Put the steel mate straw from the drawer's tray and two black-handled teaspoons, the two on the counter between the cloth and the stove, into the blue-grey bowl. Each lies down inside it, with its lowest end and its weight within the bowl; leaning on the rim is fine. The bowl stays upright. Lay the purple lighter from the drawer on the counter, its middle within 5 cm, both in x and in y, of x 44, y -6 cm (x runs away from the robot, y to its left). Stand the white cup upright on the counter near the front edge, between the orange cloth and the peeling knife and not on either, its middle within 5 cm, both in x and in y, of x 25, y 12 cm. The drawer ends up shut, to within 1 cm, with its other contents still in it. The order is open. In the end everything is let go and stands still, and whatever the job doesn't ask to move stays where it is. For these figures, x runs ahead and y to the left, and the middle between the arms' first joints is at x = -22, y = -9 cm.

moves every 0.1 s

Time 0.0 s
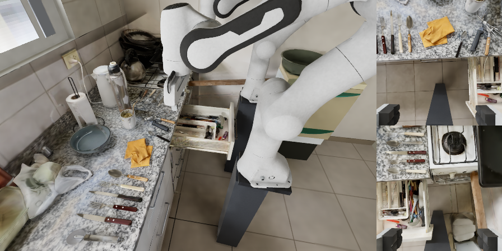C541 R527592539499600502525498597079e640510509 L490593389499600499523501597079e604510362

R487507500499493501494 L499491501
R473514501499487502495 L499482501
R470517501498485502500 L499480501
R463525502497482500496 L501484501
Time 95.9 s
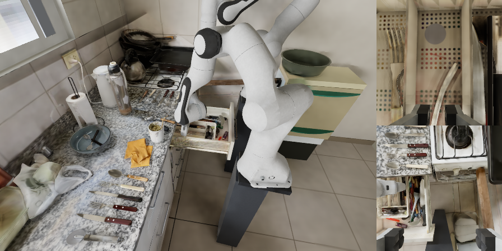C541 R529601537499600500524500597075e642511527 L497705469493600497519504598015e531556435

L499505501500502503500
L499505501
L499504501
L500504501
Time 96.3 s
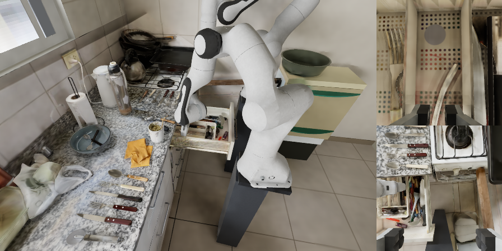C541 R529601537499600500524500597075e642511527 L496706469492600497519504598015e531556436

L500504501
L500503501
L500502501
L499501501
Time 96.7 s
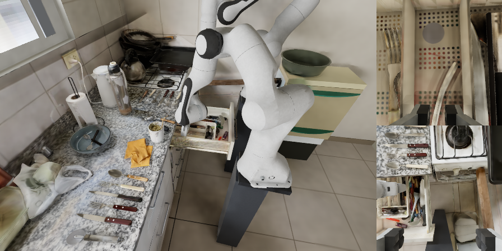C541 R529601537499600500524500597075e642511527 L497706469490599497521505598015e532557437

hold
hold
hold
hold
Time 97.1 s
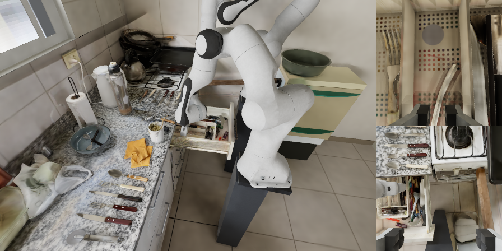C541 R529601537499600500524500597075e642511527 L496706469490599497520505598015e532557437

hold
L500502500
L500503500
L500504500
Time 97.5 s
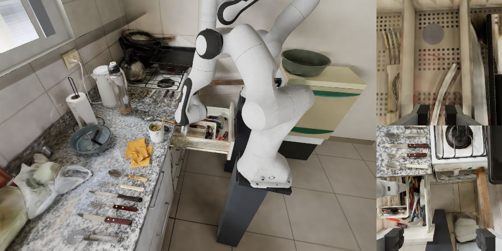C541 R529601537499600500524500597075e642511527 L496707469490599497520505598015e532557437

L500505500
L499506501
L499506501
L499506501
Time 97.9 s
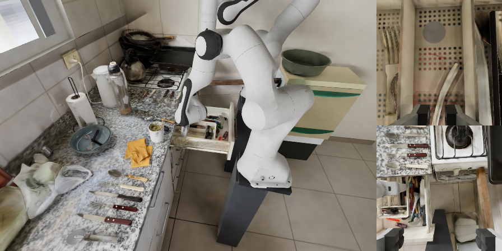C541 R529601537499600500524500597075e642511527 L496708469490599497520505598015e532558437

L499506501
L499505501
L499504502
L499504502
L499504502
L499504502
L499504502
L499504502
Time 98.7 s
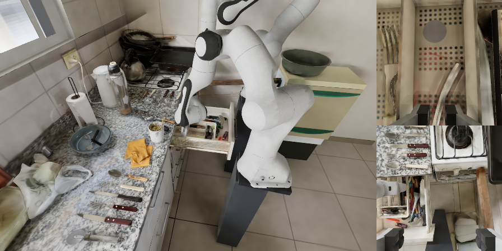C541 R529601537499600500524500597075e642511527 L496708469490599497520505598015e532559437

L499504501
L500503501
L500503500
L500503500
L500503500
L500503500
L500503500
L500503500
L500503500
L500503500
L500504500
L500506500
L500506500
L500506500
L500506500
L500506500
L500506500
L500506500
L500506500500500499495
L500506500500500499495
